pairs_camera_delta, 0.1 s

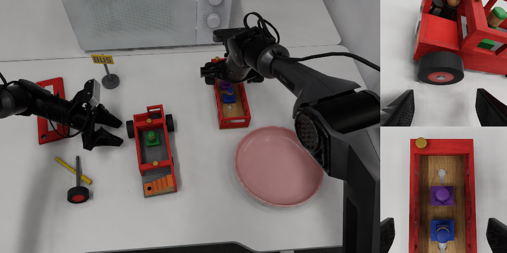R 105 -123 804, -2 14 99, 100 -5 2, 90. L -184 14 781, 77 35 53, 19 68 -71, 58. Camera 693, 0 -53 -85

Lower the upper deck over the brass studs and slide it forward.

R: position x=+0 y=+0 z=+0 grip=+1 | L: position x=+4 y=-16 z=-6 rotation rx=+2.6 ry=+0.3 rz=-0.1 grip=+2
